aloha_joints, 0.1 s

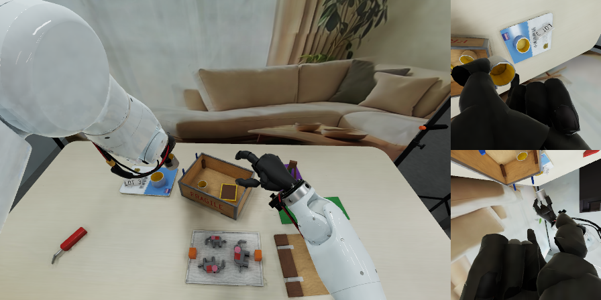R joints -90 -75 82 -95 -53 -37 -7, 470 -49 245, 8 97 -25, -90 -3 -43, 53, tips -20 -119 200, -16 -184 196, -20 -127 109, -5 -129 101, 11 -125 93. L joints -33 -102 95 -89 -77 5 17, 564 201 192, -5 -10 -99, 91 41 -9, 42, tips -31 107 193, -30 159 187, -33 122 110, -15 126 104, -3 128 97. Camera 82 -11 704, 72 1 -70, 0 -100 -1
[-0.568, -1.780, 1.664, -1.560, -1.341, 0.096, 0.301, 0.44, -0.031, 0.107, 0.193, -0.030, 0.159, 0.187, -0.033, 0.122, 0.110, -0.015, 0.126, 0.104, -0.003, 0.128, 0.097, -1.566, -1.310, 1.430, -1.655, -0.933, -0.649, -0.116, 0.56, -0.020, -0.119, 0.200, -0.016, -0.184, 0.196, -0.020, -0.127, 0.109, -0.005, -0.129, 0.101, 0.011, -0.125, 0.093]

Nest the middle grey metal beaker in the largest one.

[-0.458, -1.795, 1.684, -1.437, -1.299, 0.179, 0.225, 0.27, -0.032, 0.108, 0.193, -0.030, 0.159, 0.188, -0.033, 0.122, 0.110, -0.015, 0.126, 0.104, -0.003, 0.128, 0.097, -1.564, -1.303, 1.424, -1.656, -0.931, -0.645, -0.117, 0.59, -0.019, -0.120, 0.200, -0.016, -0.183, 0.196, -0.020, -0.127, 0.109, -0.005, -0.129, 0.101, 0.011, -0.125, 0.092]
